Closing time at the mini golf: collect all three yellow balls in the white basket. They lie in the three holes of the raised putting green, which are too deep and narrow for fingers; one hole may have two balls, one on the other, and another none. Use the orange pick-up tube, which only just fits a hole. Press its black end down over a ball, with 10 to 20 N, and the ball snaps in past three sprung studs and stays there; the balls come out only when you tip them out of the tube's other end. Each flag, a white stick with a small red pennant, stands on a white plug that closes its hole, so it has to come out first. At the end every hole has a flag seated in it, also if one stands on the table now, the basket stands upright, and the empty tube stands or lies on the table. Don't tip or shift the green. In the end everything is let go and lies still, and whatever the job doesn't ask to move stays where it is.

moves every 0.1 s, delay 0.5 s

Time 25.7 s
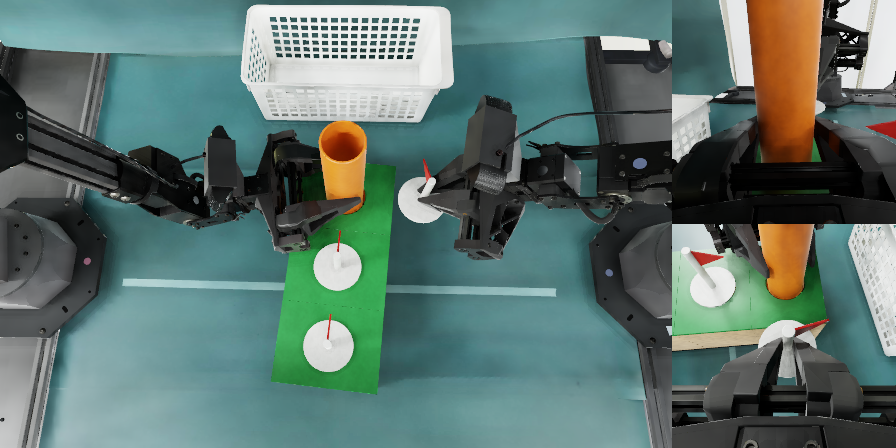C573 R525637302428568514519499598008 L506635308598485510510499401046

L502490500
L503479500501500501490
L503465500
L502454499
L501455499
L502453499500500497490
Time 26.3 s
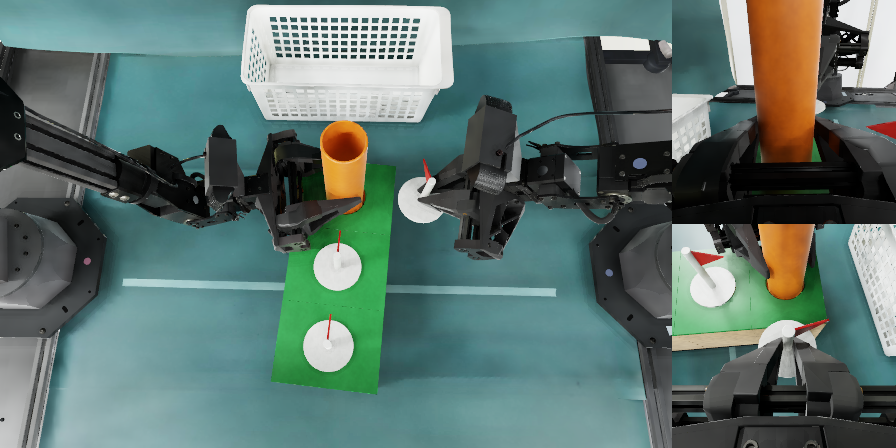C573 R525637302428568514519499598008 L506635308599487510510499401046

L502451500
L503451500501500496490
R493499502 L498450499501500497490
R487500502 L493449498500501498490
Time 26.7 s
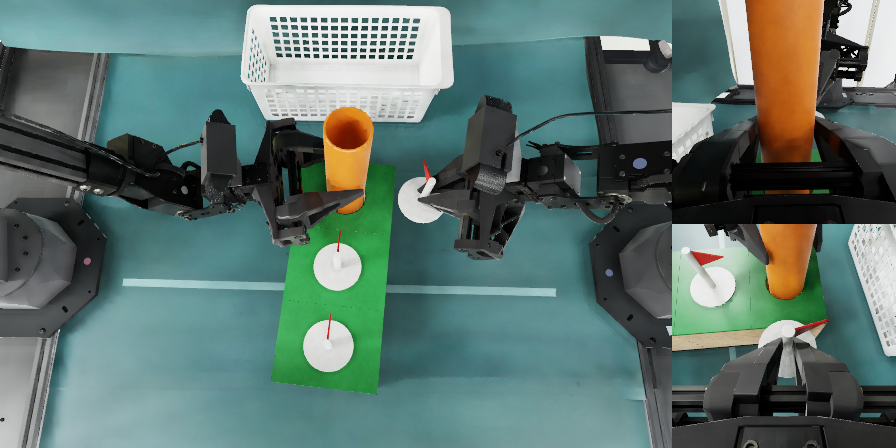C573 R525637302428568514519499598008 L506625308599490510510500401046

R484500503 L492451498
R478499504 L481464498501500497490
R473498505 L470477498501500497490
R470497505 L462487497
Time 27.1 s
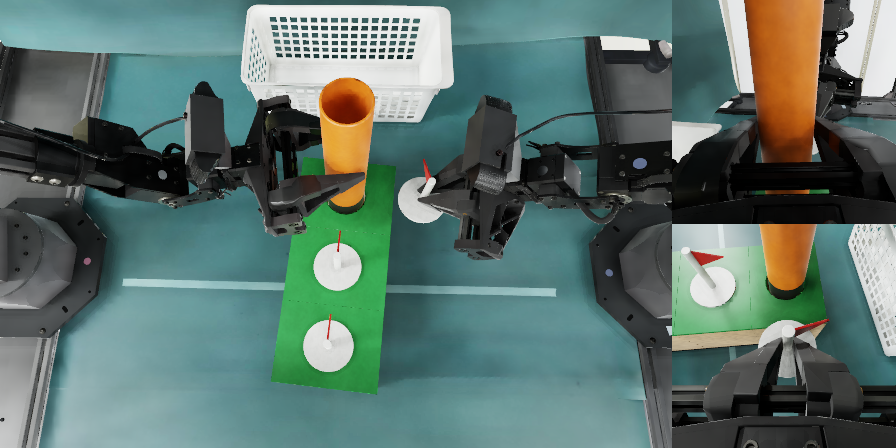C573 R525637302428568514519499598008 L506613308599492511511499401046

R468497505 L464493487500502498490
R467497505 L467496478500504499490
R469498505 L473498473500505499490
R476501503 L484499467500507499490
